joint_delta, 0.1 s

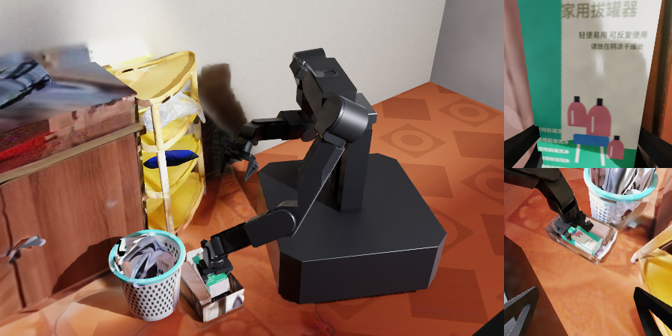R joints 6 23 15 -116 -28 30 57, 417 -94 355, 44 60 -67, 81 -59 1, 99. L joints 29 -10 -35 35 -13 -47 -31, 527 151 71, 5 -16 -99, -95 -32 0, 72. Torso joints 311. Base. Camera 610 1584 1538, -13 -82 -56, -99 15 0

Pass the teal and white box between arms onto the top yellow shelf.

R500500500501487493513500 L497498505520512487462489 B500500500
